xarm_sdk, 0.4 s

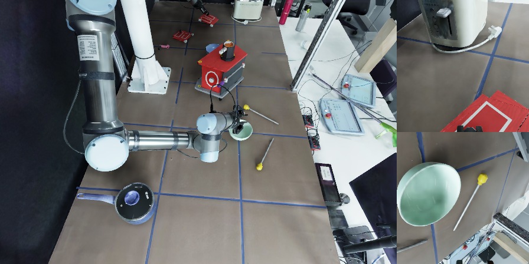R 593 -459 203, 62 56 -55, -5 72 69, 31. L 355 770 100, 63 32 -71, 37 -93 -9, 16. Camera 404 -1125 1024, -3 57 -82, 100 7 1
right.set_servo_cartesian([593.3, -459.1, 203.3, 128.4, 28.6, 152.7])
right.set_gripper_position(297)
left.set_servo_cartesian([355.2, 770.0, 100.2, -172.6, -44.4, 16.5])
left.set_gripper_position(158)

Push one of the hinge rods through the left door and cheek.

right.set_servo_cartesian([593.3, -458.9, 203.4, 128.4, 28.6, 152.7])
right.set_gripper_position(294)
left.set_servo_cartesian([353.8, 729.6, 99.3, -170.9, -40.6, 8.8])
left.set_gripper_position(0)
